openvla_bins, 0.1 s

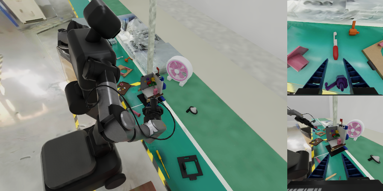R 57 59 1166, -1 -46 89, 100 -2 0, 40. L -319 -356 1780, 55 22 80, 56 62 -55, 49. Camera 1081, 1 -69 -73

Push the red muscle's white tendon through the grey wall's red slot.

128 128 128 128 128 128 101 131 129 133 128 128 127 125
